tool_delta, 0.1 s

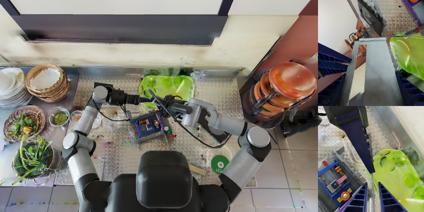R 9 923 435, -58 66 48, 39 -29 87, 20. L -36 945 458, 92 40 3, -37 82 44, 85. Camera 1171, 2 91 41, 100 -2 0

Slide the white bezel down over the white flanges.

R500501505500500500499 L500500500500500500459
